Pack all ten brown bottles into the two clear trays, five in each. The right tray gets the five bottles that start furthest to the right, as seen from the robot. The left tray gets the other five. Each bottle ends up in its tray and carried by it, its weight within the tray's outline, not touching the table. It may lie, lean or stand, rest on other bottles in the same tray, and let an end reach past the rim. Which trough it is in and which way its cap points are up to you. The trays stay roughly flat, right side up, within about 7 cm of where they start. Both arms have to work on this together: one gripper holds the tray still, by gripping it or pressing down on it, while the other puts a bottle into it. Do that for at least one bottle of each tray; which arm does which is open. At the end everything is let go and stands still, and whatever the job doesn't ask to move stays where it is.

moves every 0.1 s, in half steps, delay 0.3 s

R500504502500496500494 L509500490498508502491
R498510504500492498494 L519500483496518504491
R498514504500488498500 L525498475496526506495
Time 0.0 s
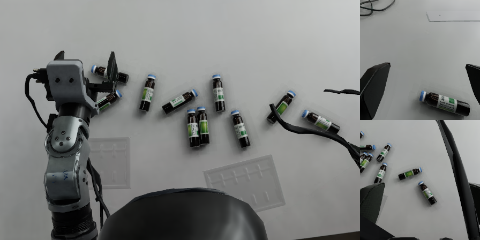C580 R566638272458559569588507548082e575633209 L461664311508533594600496493082e461656223

R498510504500492498500 L523496481498520504500
R500510504500492498494e505484484 L523498481496518502490
R500512504500492496494e507480480 L525498479496518502490
R496514504500490498500 L525500475496520504494
R496512508502490498500 L526500473496520504500
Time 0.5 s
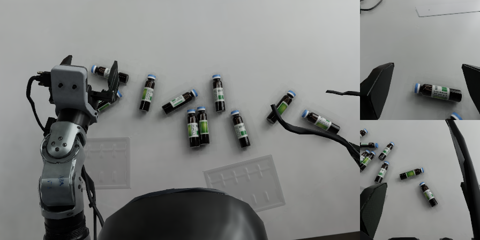C580 R566640272454559566585507552076e574633209 L464664308517535592598499482071e458655221

R498508504502494498500 L519498481498516502500
R500510504500494498494e505486490 L521498481498516502491
R500512504500494498494e507484488 L523500479496516502491
R496514504500492498500 L525500475496518504495
R496512506502492498500 L526500473496518504500
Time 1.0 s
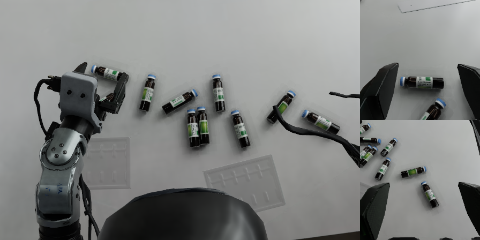C580 R565643273451560563582506557070e575631207 L469664303528538588595500469062e455654219

R498510506502492498500 L521500475496516504500
R502512506500492496493 L523500475496516504490
R502512506500492496493 L523502475496516504490
R500512506502492496500 L526504473496516504494
R498512506502492496500e506490498 L526502473496516502500
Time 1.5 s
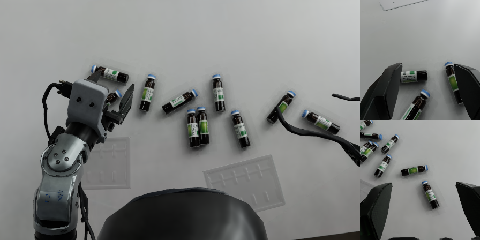C580 R564645274448560561579506561066e576630206 L474664299537541584591502459055e453654217

R498512506502492496500e506488498 L526502471496518502500
R498512506502492498494 L524502471496518504491
R498512506502492500494 L524504471496516504491
R500512506502492498500 L526502473496516504494
R500512506502492496500 L524504473496516504500
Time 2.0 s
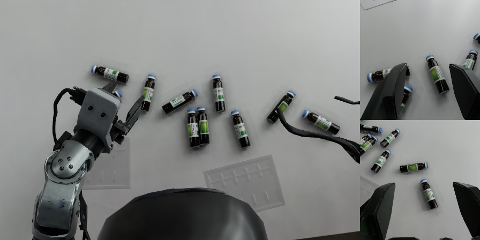C580 R565649275446561558576504565060e577629207 L479665294546544578586503448046e451653216

R500512506502494496500 L524504473496516504500
R500508504500494496500 L517504479496512502500
R500508506500494498494 L517504477496512502491
R500510506502494498494 L517504475496512504491
R498512506502492498500e506492504 L522504471496514504495
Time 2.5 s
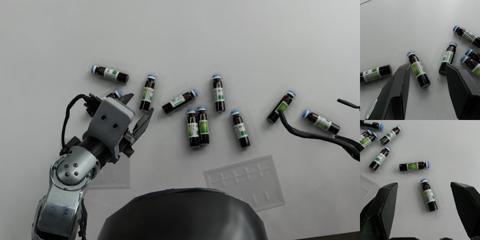C580 R564652276444561556573504569055e577629208 L485665288554547570578503437036e448652215

R498512506502492496500e508490504 L524506473496516504500
R498512506502492498500 L524506471496516504500
R498508506502494500500 L517506477496512504500
R498508506502494498493 L517504477496512504490
R500510506502494496493 L517506477496512504490
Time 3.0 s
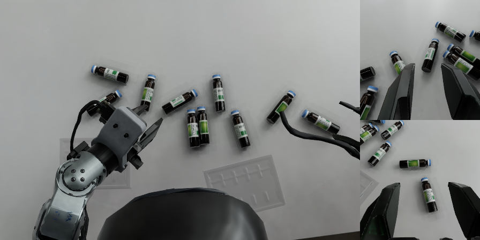C580 R564655277442562552569504572049e578629209 L489665284560549564572503430028e447651214

R500510508502494496500 L521506475496514506494
R500512508502492496500 L522506473498514506500
R500512508502492496500 L522506473498514506500
R500510506502492498500 L517506477498512504500
R500508506502494498494 L517506477496512504491e485492509
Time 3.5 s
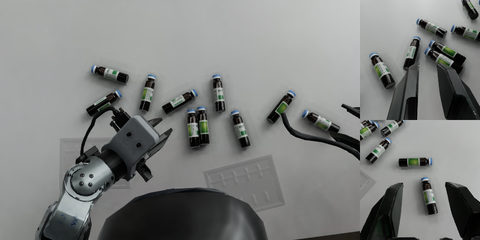C580 R563658278440562551567504574043e578629210 L494666279565551556564503423018e446650215

R500510506502494498494e506492508 L519506475496514504491e485492511
R498510506502492496500e508492508 L524506471494516504495
R496510508504492498500 L524506471496514502500
R496510508504494500500 L522506471496514504500
R499508510504494498500 L520506473496512504500
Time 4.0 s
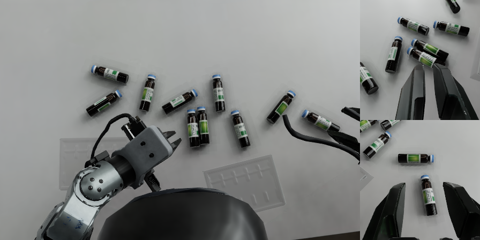C580 R563662279438563547563503578038e578630213 L500667273569554547555503416009e444649216

R500510508502494498494 L519506475496512506491
R500510508502492498494 L519508475496512506491
R500512508502492498500 L521508475498514504500
R498512506502492498500 L521508475498512504500
R498510506502494498500 L519508477498512504500
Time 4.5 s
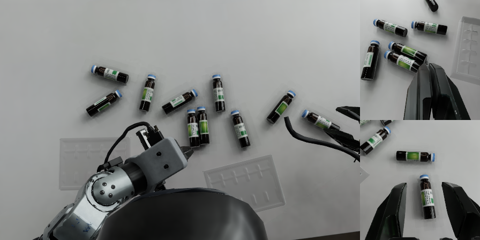C580 R563665280437563545560502580034e578630215 L505668268573557538545502411001e444649219

R498508506502494498500e505494510 L517506479498510504500
R500506506502494498500e506492508 L513506481496508504500
R498504508504496500500 L513504483498508502500
R497500510506496500500 L511504485498508502500
R497500510 L511504487498506502500
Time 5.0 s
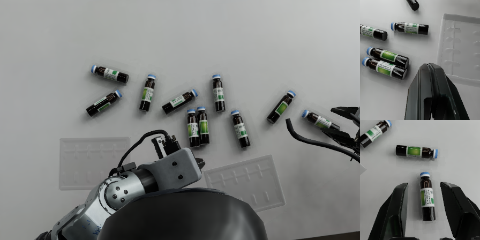C580 R562669281436564542556502583033e578631217 L509669263575559531537501407000e444650221

R500500508 L509504488498506502500
R500500508502496500500 L509506490e497496514
R500500508 L507504490500504504500e495496516
R500500506 L507504488498506502500
R500500504 L507506488496504502500
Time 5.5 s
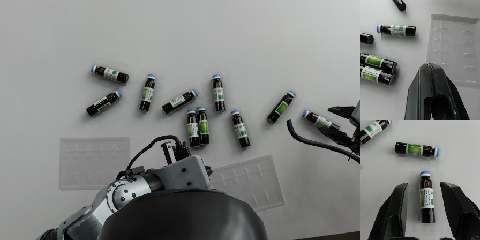C580 R562671281435564540554502584033e578631219 L513669260576560525531500405000e445650223

R498498506504496498500 L507504490
R498496506e506490506 L504504492498502502500
R498496506e508490504 L504504492498504502500
R498496506 L504504494
R498498508 L504504494498504502500
